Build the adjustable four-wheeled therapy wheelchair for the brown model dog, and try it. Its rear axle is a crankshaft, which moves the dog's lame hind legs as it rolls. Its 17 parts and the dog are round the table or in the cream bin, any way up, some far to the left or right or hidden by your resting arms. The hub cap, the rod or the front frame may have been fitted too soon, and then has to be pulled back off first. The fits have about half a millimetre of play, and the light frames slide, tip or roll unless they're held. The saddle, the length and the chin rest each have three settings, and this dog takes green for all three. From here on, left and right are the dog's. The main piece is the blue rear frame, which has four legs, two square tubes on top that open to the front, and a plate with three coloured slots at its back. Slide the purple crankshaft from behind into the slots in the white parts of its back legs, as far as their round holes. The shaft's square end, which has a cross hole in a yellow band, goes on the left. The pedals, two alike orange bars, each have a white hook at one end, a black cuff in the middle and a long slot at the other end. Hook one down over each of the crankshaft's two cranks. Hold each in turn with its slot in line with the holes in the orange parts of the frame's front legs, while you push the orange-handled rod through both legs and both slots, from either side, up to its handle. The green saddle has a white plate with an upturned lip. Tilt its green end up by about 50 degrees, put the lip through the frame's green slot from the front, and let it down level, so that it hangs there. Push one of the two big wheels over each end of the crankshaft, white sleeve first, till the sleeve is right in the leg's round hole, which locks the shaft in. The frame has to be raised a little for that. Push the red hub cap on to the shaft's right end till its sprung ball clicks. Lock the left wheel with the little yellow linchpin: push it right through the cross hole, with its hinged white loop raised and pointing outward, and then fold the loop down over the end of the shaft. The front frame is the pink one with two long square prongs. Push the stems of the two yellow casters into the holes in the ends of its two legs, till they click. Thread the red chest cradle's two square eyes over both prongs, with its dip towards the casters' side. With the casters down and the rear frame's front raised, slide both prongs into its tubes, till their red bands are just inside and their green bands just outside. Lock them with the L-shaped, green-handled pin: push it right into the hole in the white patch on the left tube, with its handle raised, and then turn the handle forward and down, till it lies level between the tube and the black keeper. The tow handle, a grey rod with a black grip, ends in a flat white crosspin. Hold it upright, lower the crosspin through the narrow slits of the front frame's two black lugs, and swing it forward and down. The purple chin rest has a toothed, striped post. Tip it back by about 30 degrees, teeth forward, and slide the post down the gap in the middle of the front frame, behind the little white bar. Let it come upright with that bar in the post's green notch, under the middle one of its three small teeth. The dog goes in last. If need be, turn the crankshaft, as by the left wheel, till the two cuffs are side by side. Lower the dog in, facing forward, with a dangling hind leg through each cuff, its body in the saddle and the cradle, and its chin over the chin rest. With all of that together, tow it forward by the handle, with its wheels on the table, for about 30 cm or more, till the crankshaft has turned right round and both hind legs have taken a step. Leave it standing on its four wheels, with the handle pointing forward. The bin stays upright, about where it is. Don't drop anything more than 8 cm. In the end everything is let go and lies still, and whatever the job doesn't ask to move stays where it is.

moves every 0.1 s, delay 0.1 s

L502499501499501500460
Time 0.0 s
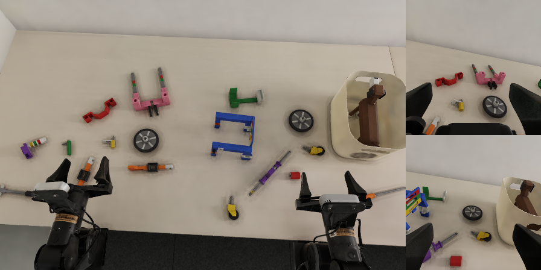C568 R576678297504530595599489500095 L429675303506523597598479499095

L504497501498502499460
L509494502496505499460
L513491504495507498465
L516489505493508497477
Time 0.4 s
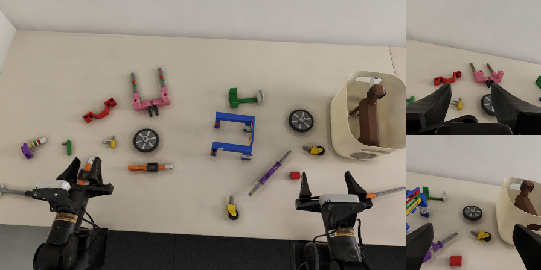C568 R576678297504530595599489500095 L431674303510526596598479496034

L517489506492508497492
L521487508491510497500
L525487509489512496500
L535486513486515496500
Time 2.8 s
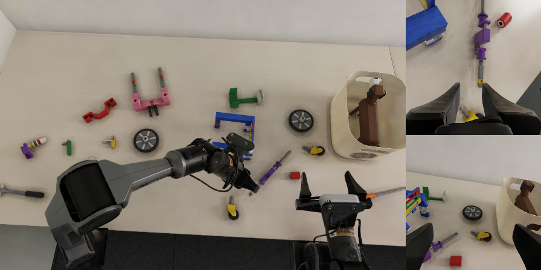C568 R576678297504530595599489500095 L529702295546589494568461438026

L515520489497503501500
L508511496
L506504499
L505501501
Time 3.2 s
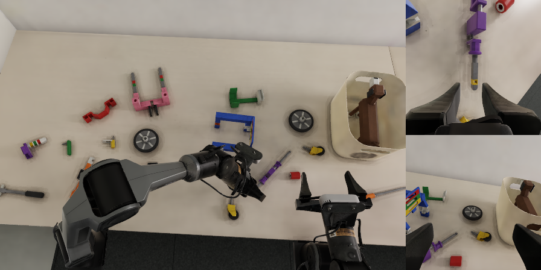C568 R576678297504530595599489500095 L531707292544589490567460437026

L505500501
L504500501
L504500501
L503500501
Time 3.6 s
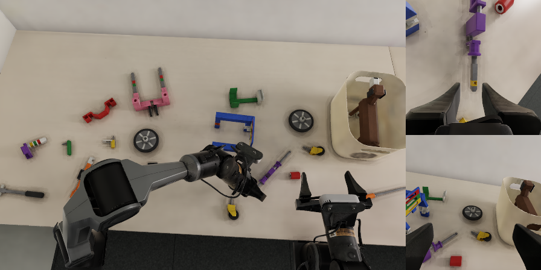C568 R576678297504530595599489500095 L532707292544589490567460437026

hold
hold
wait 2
R502499500499501500500 L500500496501501502500
R504498500498502500500 L501500492502502505500
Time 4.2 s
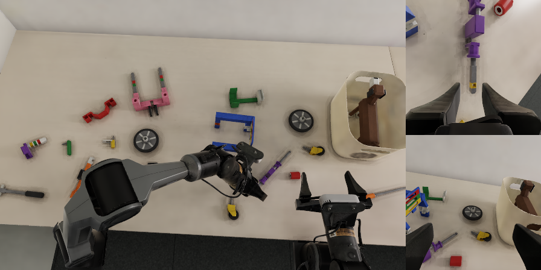C568 R576678297504530595599489500095 L532707292545589490566460437026

R508495500496505501500 L500500487505503510500
R512492500494507501500 L497500484507504515500
R516490500492510501500 L495497487511502518500
R517489501491511501500 L494495493515500519500
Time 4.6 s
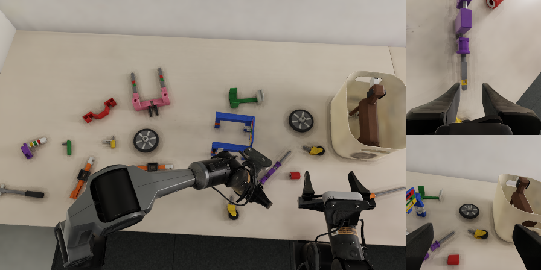C568 R579676297509535593599490494095 L534706287534594495567472431026

R523487501488514503500 L495492502518496516500
R526485501487515504500 L496490508520494513500
R534482501484520507500 L497499511514495509500
R540481501482523509500 L498507510508496505500
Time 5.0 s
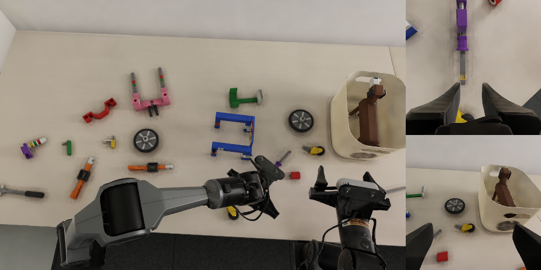C568 R587672296523548585597492478095 L535703287521597515571495430026

R549481500480526512500 L497509507504498503500
R555482498479528514500 L496506505502498502500
R553486496482525515500 L497502505
R547490495485522515500 L497500504
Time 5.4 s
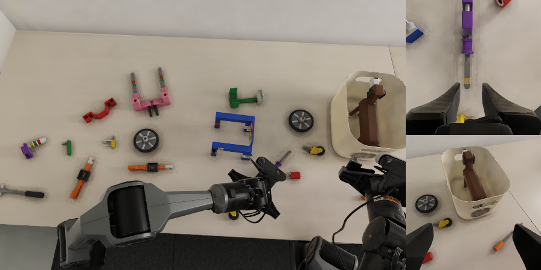C568 R604665295538568562586498449095 L535706288519597517572498431026

R535495495489516512500 L497501504
R525497496492511510500 L497501504
R514499497496506506500 L498501503
R506499499498502504500 L498501502
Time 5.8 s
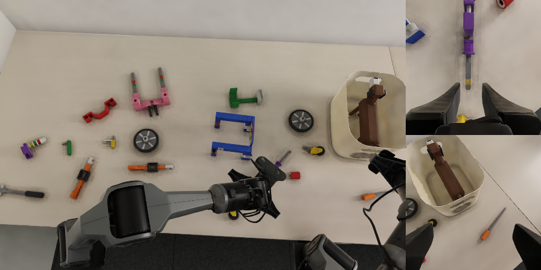C568 R614664293539578549577501436095 L535706288519596518573499431026

L498501501
L498501500
L498501500
hold
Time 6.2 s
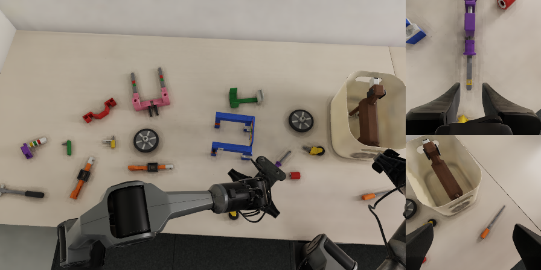C568 R614664293538579549577502436095 L534706288519596518573499431026

hold
hold
hold
hold
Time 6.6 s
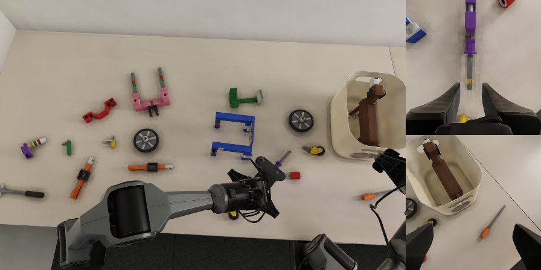C568 R614664293537579548577502437095 L534706288519597518573499431026

L501504502
L502508503
L503513505
L503517506
L503518506
L503517505
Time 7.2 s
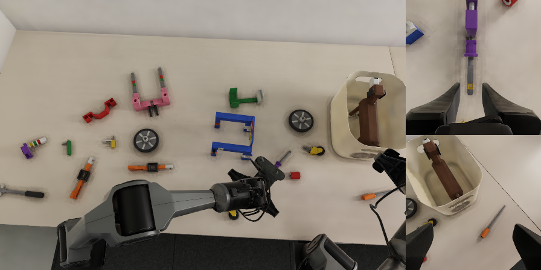C568 R614664293537579548577502437095 L535710290518597518573499432026

L503514504
L502511503
L502507502
L501503501
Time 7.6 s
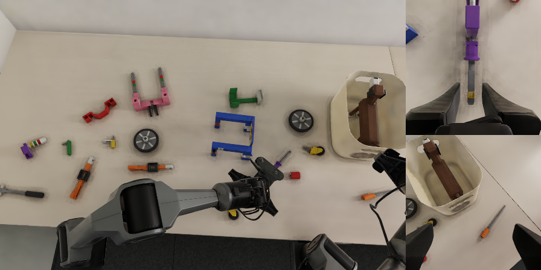C568 R614664293537579548577502437095 L536714290518597518573499431026

L501502501
hold
hold
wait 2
L501500501501500500473
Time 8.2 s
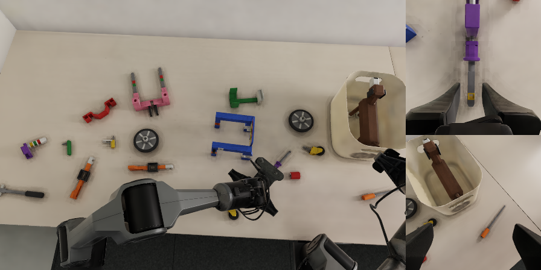C568 R614664293537579548577502437095 L536715290518597518573499431026

L501499501501500500473
L501499501500500500487
L501499500500501500492
L501499499500501500492
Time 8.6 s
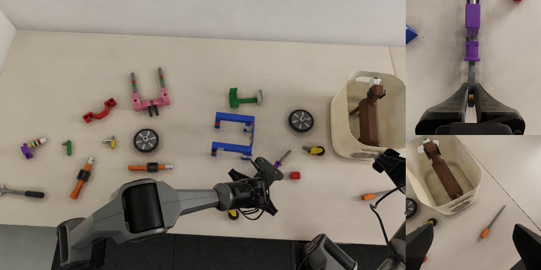C568 R614664293537579548577502437095 L535715291518597519573500431008

L501499500500500500492
hold
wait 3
L500497499
L500494499
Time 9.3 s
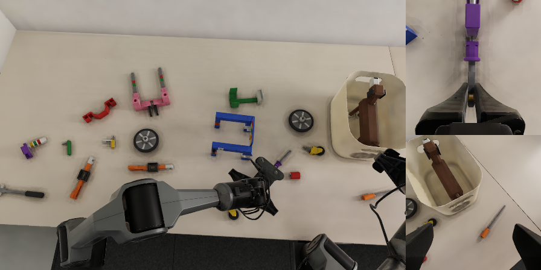C568 R614664293537579548577502437095 L536715291518597519573500431008

L500485500
L500476500
L500462507503504498492
L501450513506507497492
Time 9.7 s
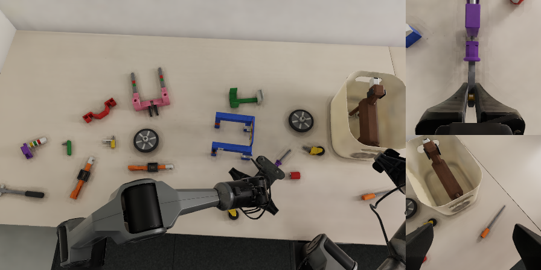C568 R614664293537579548577502437095 L535710291517597519572501431008

L499439522509511496492
L497433528512514496492
R497497508499495499460 L492429531515515497492
R494494516497489499460 L489428531516515498492
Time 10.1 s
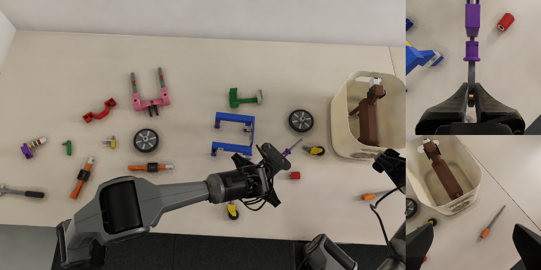C568 R614663293537579548578502437081 L535691299524593526562505422008

R485487533494477497460 L484427529517515499492
R476483545492468496475 L481427528517514499492
R466482554491461495487 L477428525518514499492
R460483556491458495500 L475428522518514499492
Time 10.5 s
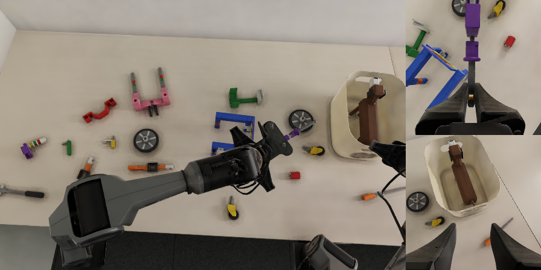C568 R609658306525582552593495463037 L530669308531588537549519415008

R453489555491457495500 L491469502510509496492
R449493554491457495500 L508509484501504494492
R444503549491458495500 L517543470493499493492
R441510546491458495500 L520559462489498494492
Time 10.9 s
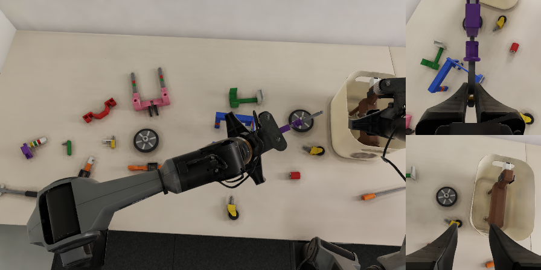C568 R595656326504587549599489511036 L529666307537584540544522413008

R439519540490460495500 L513563460489497498492
R438523535491461496500 L505564460491498501492
R436528528491463496500 L487551468502505509492
R436531524491464497500 L472539478512512516492
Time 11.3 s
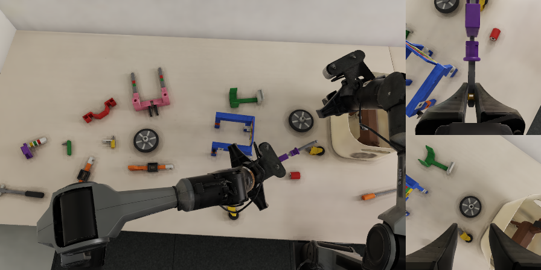C568 R576663339488592538583489554036 L530686294534588532545515412008

R436535518491465497500 L464515496522517521492
R436538513492466497500 L461496509527519523492
R436540507492467497500 L460478520531518523492
R437541503492468498500 L460470525534517523492
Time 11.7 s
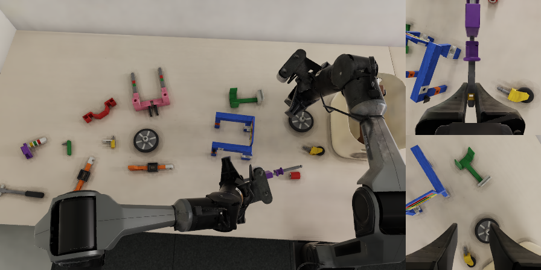C568 R556676346480595522556493582036 L518688295521584550519546413008

R438540498493469498500 L459487521525506517492
R440540493493470498500 L457505516516495510492
R449535491494475499500 L462528504501482500492
R457531490495479499500 L468542495491475492492
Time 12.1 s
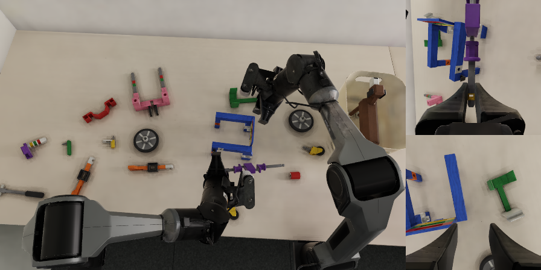C568 R537690346477597506526500596036 L506688300511575566510565425008

R472523493497487500500 L476543491488474489492
R484518496499493500500 L479543489487475490492
R492509498 L483532491490480492492
R495504500 L485524493493485495492
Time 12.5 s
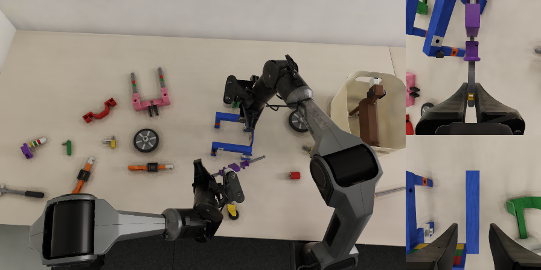C568 R531697345477597500516503599036 L500700297503582558537553423008

R497502499 L489516495496490497492
R497502498 L491512496497493498492
R498501498 L493508498498495499492
R498501498 L494506498498497500492
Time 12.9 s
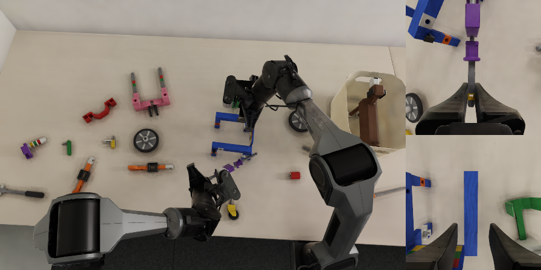C568 R531697345477597501516503599036 L499703296501583555545549425008

R498501498 L494505499
R498501498 L495505499
L495505499
L496504499
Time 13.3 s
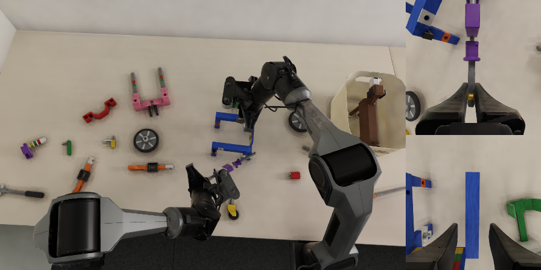C568 R530698344477597500515503599036 L498703296501584554546548425008

L497503500
L498501500
L498501500
hold
hold
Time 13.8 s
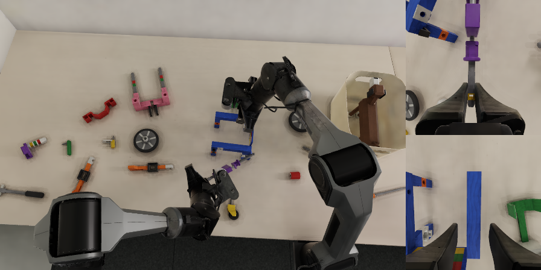C568 R530698344477597500515503599036 L498704296500584554546548425008

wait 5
R496504501
R492508502501499501500
R490514502
R490520502
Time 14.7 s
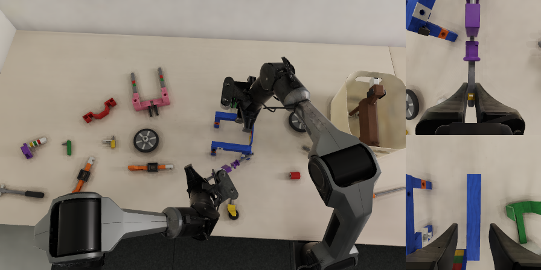C568 R528698345476597502514501599036 L497704296500584554546548425008

R493521501
R496519500
R498513500
R499509500
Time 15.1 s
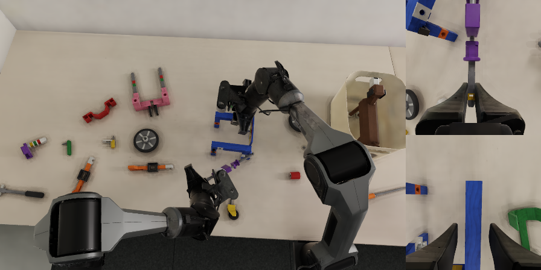C568 R526703345475597502514501599036 L497704296500584554546548425008

R499506500
R500506499
R500506499
R500505499
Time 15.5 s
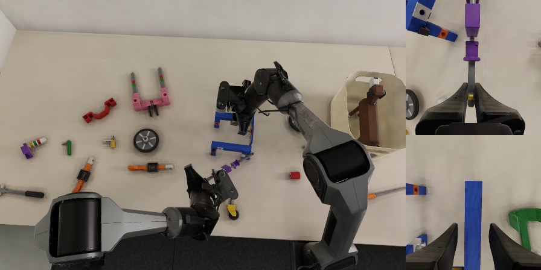C568 R526704345476597502514502599036 L497704296500584554546548425008

R500503499
hold
hold
R500500500500500500464
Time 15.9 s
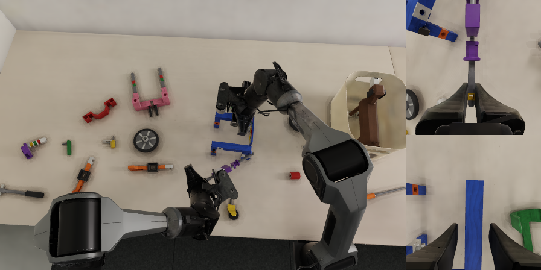C568 R526704345476597501514502599036 L497704296500584554546548425008

R500500500500500500464
R500500500500500500479
R500500500500500500483
R500500500500500500483
